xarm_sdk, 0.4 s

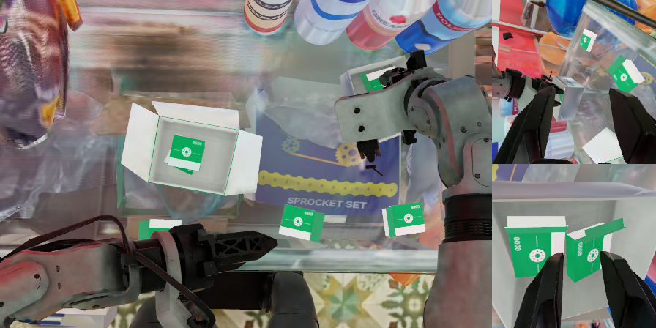R 404 -202 31, 24 6 -97, 92 29 25, 26. L 220 -38 124, 9 -90 -43, -33 38 -86, 43. Camera 301 3 699, 1 -5 -100, 3 -100 5
right.set_servo_cartesian([404.4, -202.5, 30.9, 165.7, 0.7, 107.3])
right.set_gripper_position(272)
left.set_servo_cartesian([220.5, -37.9, 123.9, -116.5, -15.3, -166.5])
left.set_gripper_position(446)

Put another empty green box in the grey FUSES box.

right.set_servo_cartesian([407.8, -199.9, 32.7, 165.0, 0.5, 107.4])
right.set_gripper_position(258)
left.set_servo_cartesian([220.5, -38.0, 124.0, -116.5, -15.3, -166.5])
left.set_gripper_position(439)
